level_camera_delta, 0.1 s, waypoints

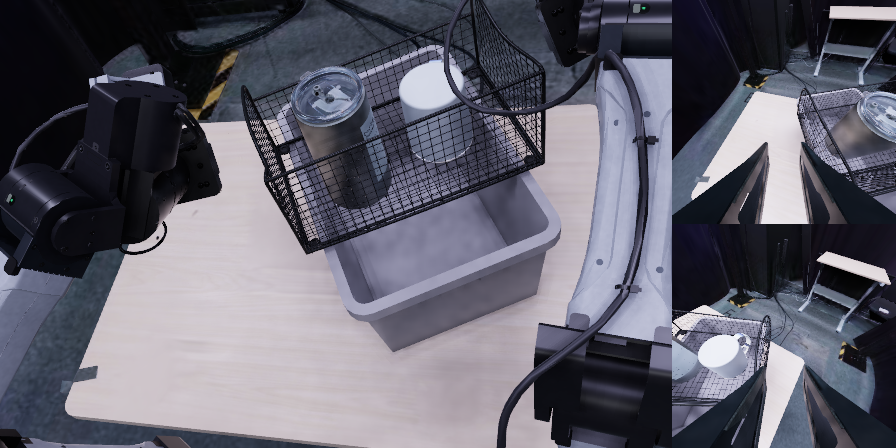R 118 464 574, -22 49 84, 93 -14 33, 40. L -297 483 481, -10 54 83, 99 3 11, 33. Camera 868, -21 79 58, 97 25 0

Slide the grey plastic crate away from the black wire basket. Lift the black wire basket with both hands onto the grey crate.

R497485495501504513501 L495487499504498498501
